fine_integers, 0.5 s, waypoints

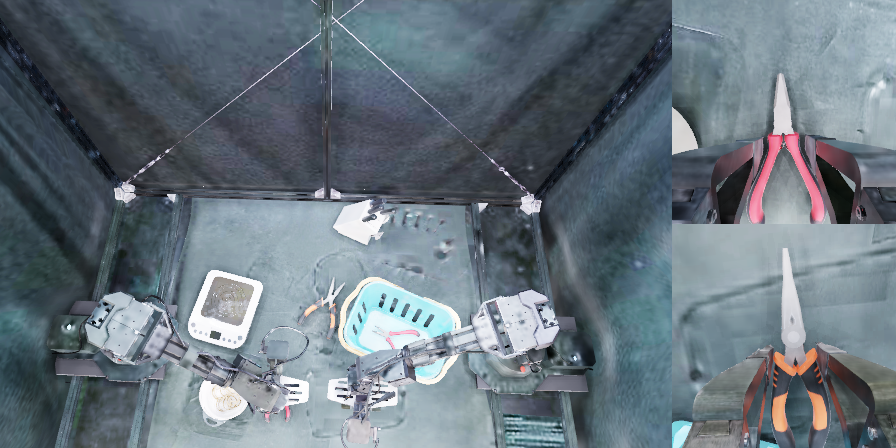R -143 -98 46, -24 -3 -97, 6 100 -4, 31. L -113 102 18, 17 2 -98, 1 -100 -2, 32. Camera -241 -26 1255, 43 0 -90, 3 -100 1
-14294,-9820,4623,-962,-29026,488,3135,-11258,10162,1784,-31115,-83,-2736,3238

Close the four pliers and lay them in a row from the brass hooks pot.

-13709,-10899,1586,-791,-29006,1018,0,-11230,10240,1627,-31087,-57,-2764,0
